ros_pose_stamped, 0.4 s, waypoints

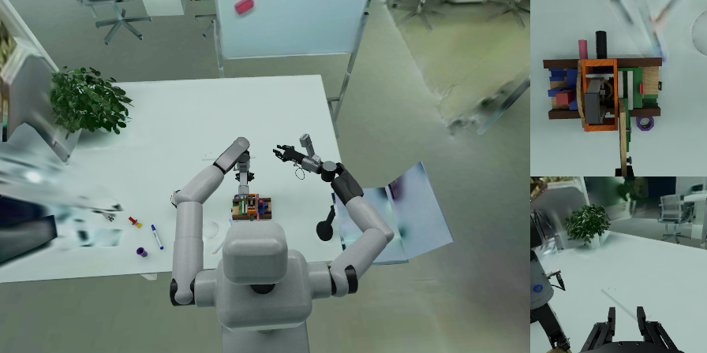R 623 -104 262, 60 79 -15, 77 -61 -16, 26. L 544 53 110, 1 0 -100, 2 100 0, 6. Camera -170 4 1345, 51 -3 -86, -6 -100 0
right_pose: {position: {x: 0.6228, y: -0.1042, z: 0.2616}, orientation: {x: -0.703, y: -0.281, z: -0.560, w: 0.337}}
right_gripper: {position: 0.0262}
left_pose: {position: {x: 0.5444, y: 0.0534, z: 0.1101}, orientation: {x: 0.011, y: 1.000, z: -0.001, w: 0.003}}
left_gripper: {position: 0.0059}

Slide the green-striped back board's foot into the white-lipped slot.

right_pose: {position: {x: 0.6228, y: -0.1043, z: 0.2614}, orientation: {x: -0.703, y: -0.282, z: -0.559, w: 0.337}}
right_gripper: {position: 0.0270}
left_pose: {position: {x: 0.5365, y: 0.0536, z: 0.1106}, orientation: {x: 0.011, y: 1.000, z: -0.005, w: 0.002}}
left_gripper: {position: 0.0000}
